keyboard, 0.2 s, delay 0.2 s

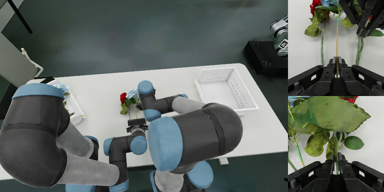R -2 904 503, 1 100 9, 99 0 -16, 7. L -59 909 410, -9 73 67, 99 0 13, 4. Camera 976, -2 82 57, 100 2 0

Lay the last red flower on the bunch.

R> x6 L> x4
